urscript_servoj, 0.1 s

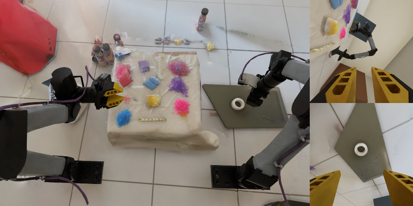R joints -20 128 78 -41 0 -83, 362 -438 181, 0 1 -100, 90 -44 -1, 88. L joints -2 95 26 45 83 -96, 266 136 377, 7 -100 -5, 50 -1 87, 28. Camera 47 6 962, 31 1 -95, 3 -100 0
servoj([-0.3407, 2.2288, 1.3650, -0.7166, -0.0046, -1.4500]) # right
rq_move(15) # right
servoj([-0.0385, 1.6507, 0.4599, 0.7793, 1.4489, -1.6782]) # left
rq_move(179) # left

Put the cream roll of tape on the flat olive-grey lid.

servoj([-0.3384, 2.2163, 1.3662, -0.7349, -0.0003, -1.4477]) # right
rq_move(177) # left
